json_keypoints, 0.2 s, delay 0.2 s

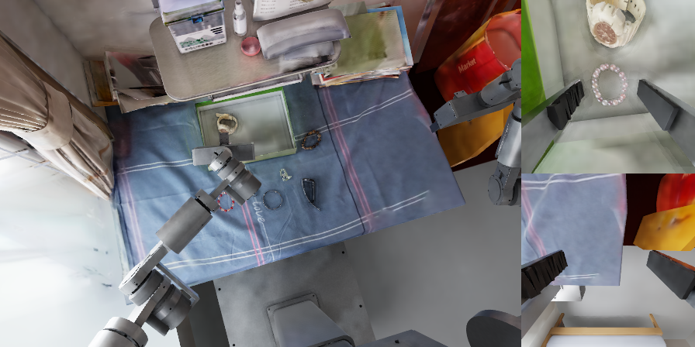R 415 -528 201, 0 -1 -100, 3 -100 1, 96. L 552 73 39, 33 -7 -94, -19 -98 0, 64. Camera 225 65 1198, 19 -6 -98, -27 -96 0
{"right": {"points": [414.4, -526.3, 321.3, 412.8, -469.8, 200.7, 416.4, -585.6, 202.0]}, "left": {"points": [511.9, 81.3, 151.6, 544.1, 32.2, 38.9, 559.8, 114.5, 38.7]}}

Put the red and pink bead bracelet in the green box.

{"left": {"points": [494.2, 83.1, 220.4, 514.7, 38.0, 103.7, 547.0, 113.2, 109.1]}}
